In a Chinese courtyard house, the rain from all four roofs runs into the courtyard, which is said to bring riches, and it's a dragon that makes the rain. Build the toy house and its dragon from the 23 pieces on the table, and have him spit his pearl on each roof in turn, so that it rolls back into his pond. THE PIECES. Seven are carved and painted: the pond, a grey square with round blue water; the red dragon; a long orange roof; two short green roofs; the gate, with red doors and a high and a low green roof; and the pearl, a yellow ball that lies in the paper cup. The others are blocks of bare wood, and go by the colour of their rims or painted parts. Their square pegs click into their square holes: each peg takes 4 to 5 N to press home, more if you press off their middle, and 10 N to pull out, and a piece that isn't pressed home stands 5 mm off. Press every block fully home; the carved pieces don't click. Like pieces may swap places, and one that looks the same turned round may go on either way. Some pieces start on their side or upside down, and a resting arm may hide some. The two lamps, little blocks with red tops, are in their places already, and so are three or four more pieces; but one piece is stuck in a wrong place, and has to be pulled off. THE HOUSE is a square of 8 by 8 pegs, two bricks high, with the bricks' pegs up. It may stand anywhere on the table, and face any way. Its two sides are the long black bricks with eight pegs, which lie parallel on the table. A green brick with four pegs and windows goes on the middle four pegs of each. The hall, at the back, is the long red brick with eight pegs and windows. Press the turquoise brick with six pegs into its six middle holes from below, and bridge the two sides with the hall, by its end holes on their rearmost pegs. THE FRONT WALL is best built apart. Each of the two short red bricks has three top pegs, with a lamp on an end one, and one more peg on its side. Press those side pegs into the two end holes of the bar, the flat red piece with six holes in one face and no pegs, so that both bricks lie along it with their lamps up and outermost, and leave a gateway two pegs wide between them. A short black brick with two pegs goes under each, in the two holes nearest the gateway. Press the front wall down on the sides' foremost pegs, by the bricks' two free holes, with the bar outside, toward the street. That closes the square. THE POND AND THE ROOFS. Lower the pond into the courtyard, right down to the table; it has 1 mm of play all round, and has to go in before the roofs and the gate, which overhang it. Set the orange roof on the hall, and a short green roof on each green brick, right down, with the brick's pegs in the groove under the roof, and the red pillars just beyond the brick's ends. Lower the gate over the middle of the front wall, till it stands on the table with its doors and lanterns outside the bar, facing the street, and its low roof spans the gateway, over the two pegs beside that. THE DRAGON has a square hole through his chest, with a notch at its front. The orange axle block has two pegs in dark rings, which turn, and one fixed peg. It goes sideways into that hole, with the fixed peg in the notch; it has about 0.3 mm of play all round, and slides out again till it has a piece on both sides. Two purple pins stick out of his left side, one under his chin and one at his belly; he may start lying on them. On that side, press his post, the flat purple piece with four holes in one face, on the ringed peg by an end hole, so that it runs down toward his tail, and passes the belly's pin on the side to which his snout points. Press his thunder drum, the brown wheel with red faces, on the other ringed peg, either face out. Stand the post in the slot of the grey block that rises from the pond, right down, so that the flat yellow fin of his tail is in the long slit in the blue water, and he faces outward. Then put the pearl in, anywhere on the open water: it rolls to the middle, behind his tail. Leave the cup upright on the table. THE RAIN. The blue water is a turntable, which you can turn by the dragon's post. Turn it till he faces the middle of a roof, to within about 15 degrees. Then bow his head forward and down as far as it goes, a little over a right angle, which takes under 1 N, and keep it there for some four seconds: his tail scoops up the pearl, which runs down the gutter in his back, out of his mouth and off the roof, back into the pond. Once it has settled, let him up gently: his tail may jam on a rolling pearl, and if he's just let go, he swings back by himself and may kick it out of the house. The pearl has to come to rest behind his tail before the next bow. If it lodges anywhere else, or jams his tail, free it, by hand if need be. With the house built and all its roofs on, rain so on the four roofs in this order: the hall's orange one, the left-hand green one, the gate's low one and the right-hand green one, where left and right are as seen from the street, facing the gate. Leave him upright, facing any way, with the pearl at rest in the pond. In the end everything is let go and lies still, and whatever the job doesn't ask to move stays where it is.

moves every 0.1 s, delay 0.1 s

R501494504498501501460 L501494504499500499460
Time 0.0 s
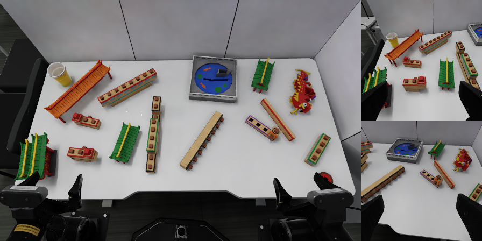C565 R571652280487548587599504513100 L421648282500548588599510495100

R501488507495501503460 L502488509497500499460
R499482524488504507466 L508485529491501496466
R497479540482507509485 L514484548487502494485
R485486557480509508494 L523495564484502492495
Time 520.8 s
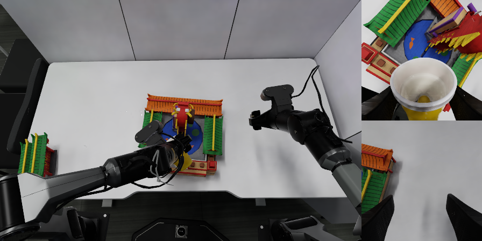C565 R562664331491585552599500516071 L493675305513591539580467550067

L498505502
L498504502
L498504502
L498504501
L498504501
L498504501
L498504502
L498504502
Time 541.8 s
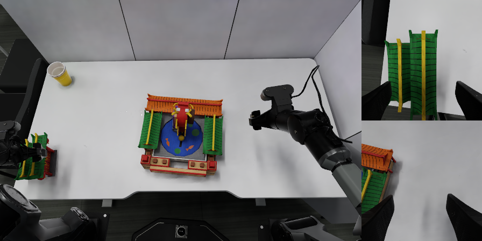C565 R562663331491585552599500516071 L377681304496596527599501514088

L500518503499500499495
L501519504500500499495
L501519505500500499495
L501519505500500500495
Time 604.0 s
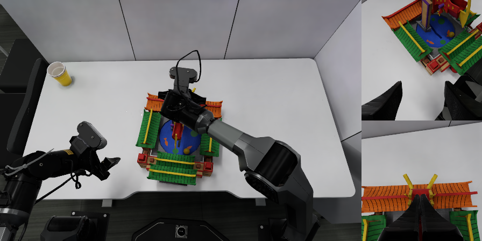C565 R501668354510579561599500483000 L447663301542581540570500428059

R500505499
R500505499
R500505499
R500505499
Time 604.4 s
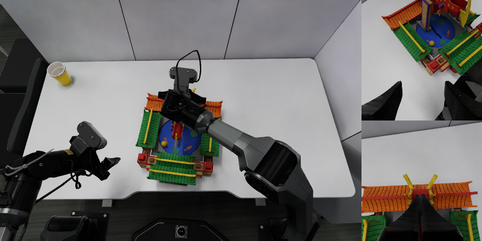C565 R501668354510579561599500483000 L447663301542581540570500428059

R500504499
R500504499
R500503499
R500503499
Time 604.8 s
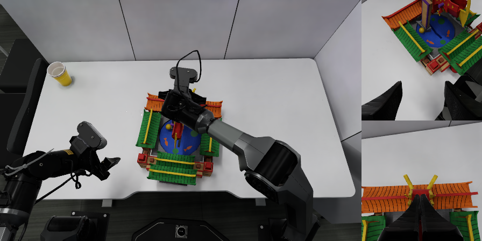C565 R502668354510579561599501483000 L447663301542581540570500428059

R500503499
R500503499
R500503498
R500503498
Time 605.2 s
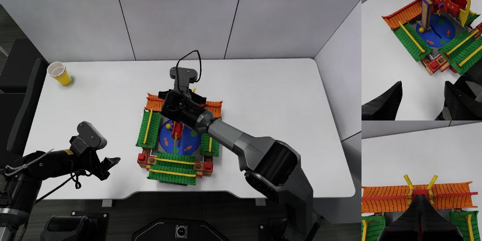C565 R502669354510579561599501483000 L447663301542581540570500428059

R499503499
R500503499
R500503498
R499503498
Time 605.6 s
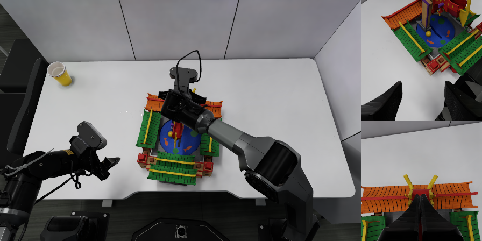C565 R502669354510579561599501483000 L447663301542581540570500428059

R500503499
R500503498
R500503498
R500503499
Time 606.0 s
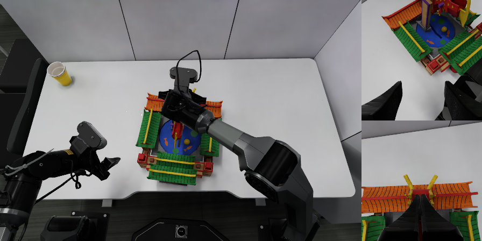C565 R502669354510579561599501483000 L447663301542581540570500428059

R500503498
R499503498
R499503498
R500503498
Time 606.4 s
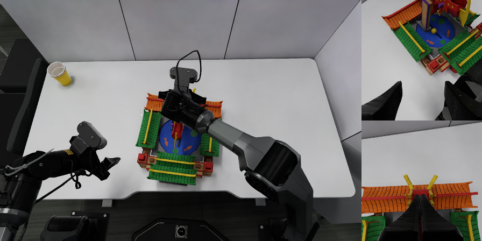C565 R502669354510579561599501483000 L447663301542581540570500428059

R500503498
R500503498
R499503498
R499503498
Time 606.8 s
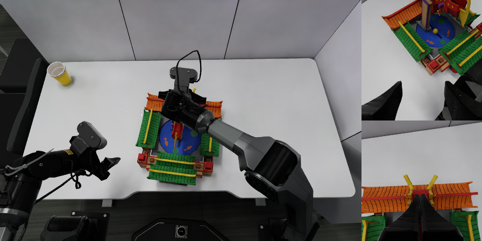C565 R502669354510579561599501483000 L447663301542581540570500428059

R500503499
R500503498
R500503498
R500503498
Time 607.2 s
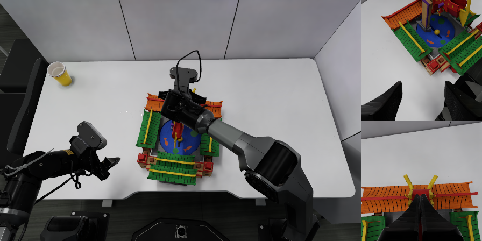C565 R502669354510579561599501483000 L447663301542581540570500428059

R500503498
R500503498
R499503498
R500502498
R500502499
R500502498
R500502499
R500502499
R500502499
R500502498
R500502499
R500502499
R500502498
R500502499
R500502499
R499502499
R500502498
R500502498
R500502499
R500502499
R500502499
R500502499
R500502499
R500502499
R500502499
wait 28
R499495497
R499490496
R497484489500501501500
R495478482
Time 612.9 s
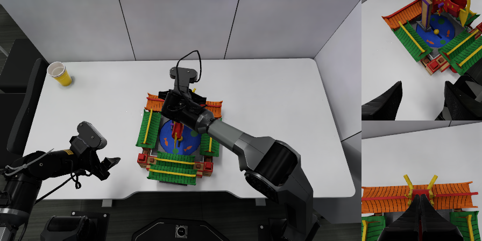C565 R502669354510579560599500483000 L447663301542581540570500428059

R494476475500500501500
R493475471
R494478471501500502500
R496481473
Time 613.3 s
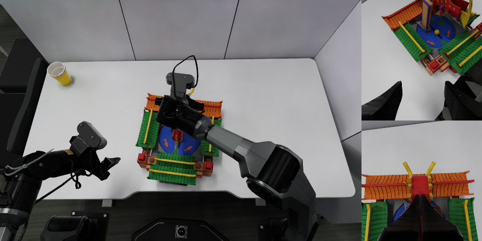C565 R499668344511581557599498484000 L447663301542581540570500428059

R497481477503501503500
R498479481504501504500
R498478487505501504500
R499478491505501504500
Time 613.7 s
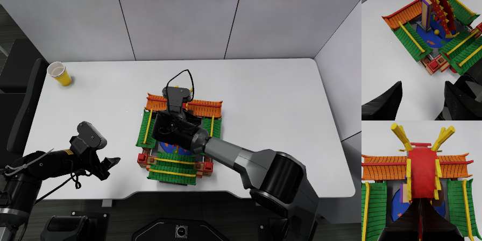C565 R497670334512583555599497484000 L447663301542581540570500428059

R499478493506501504500
R499479494506501504500
R499479495506501504500
R498479495506500504500
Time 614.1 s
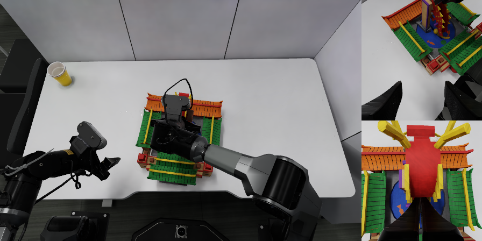C565 R497672328512584553598496483000 L447663301542581540570500428059

R498480496506500504500
R497480496506500505500
R497481496506500505500
R496482497507500505500
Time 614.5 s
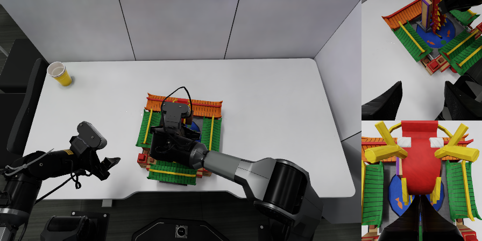C565 R497674323513584553598496482000 L447663301542581540570500428059

R495481499507499505500
R494481501507499505500
R494479505506499505500
R494477508506499506500
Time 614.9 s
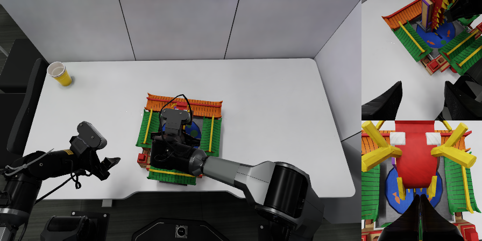C565 R497675321514584553598495482000 L447663301542581540570500428059

R494476510506499506500
R494476510506499506500
R495476510506499506500
R495476510506499506500
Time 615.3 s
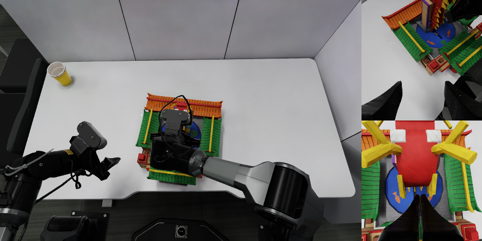C565 R497675321514584553598495482000 L447663301542581540570500428059

R495476510506499505500
R495476509506499505500
R495476509506499506500
R494476510506499506500
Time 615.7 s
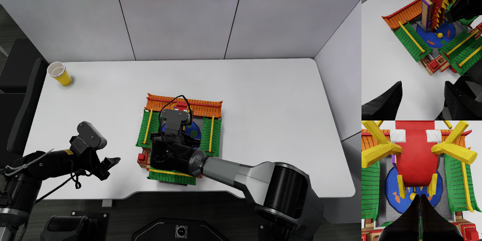C565 R497675321514584553598495482000 L447663301542581540570500428059

R494476510506499506500
R494476510506499506500
R494476510506499506500
R494476510506499506500
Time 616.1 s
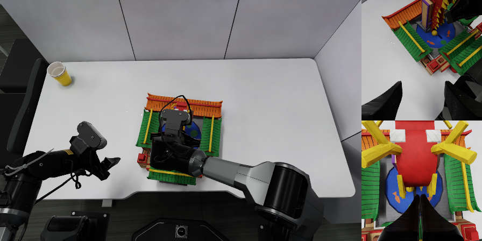C565 R497675321514584553598495482000 L447663301542581540570500428059

R494476510506499506500
R494476510506499506500
R495476510506499505500
R495479509506499505500
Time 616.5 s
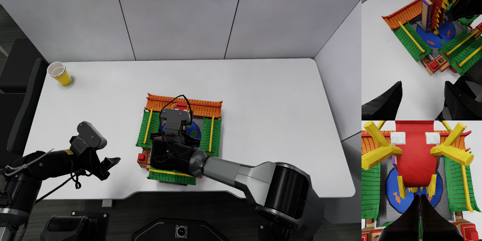C565 R497673321513583554598497482000 L447663301542581540570500428059

R496485507504499503500
R497489505503499502500
R498490504503499502500
R498491504503500502500
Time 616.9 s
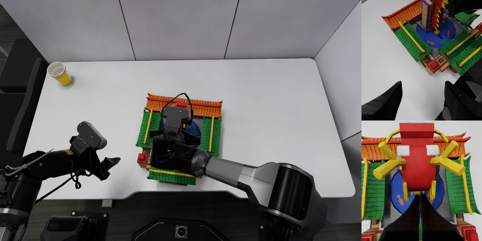C565 R497672322512582556598498482000 L447663301542581540570500428059

R498491504503499502500
R498492504502499502500
R498492504
R498492503
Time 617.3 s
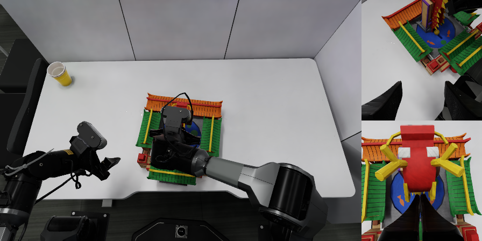C565 R496671322511582556598499482000 L447663301542581540570500428059

R498492503
R499492504498499502500
R499491504495497503500
R499489505494496503500
R500488508494497503500
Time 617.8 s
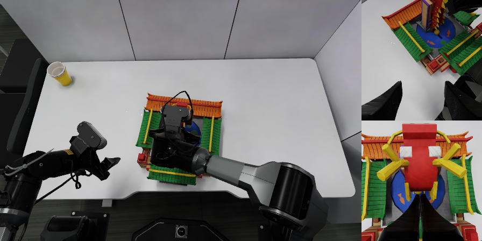C565 R496671322510585552599498484000 L447663301542581540570500428059

R500485512497498503500
R500484515500498502500
R501484517
R502484518503499500500
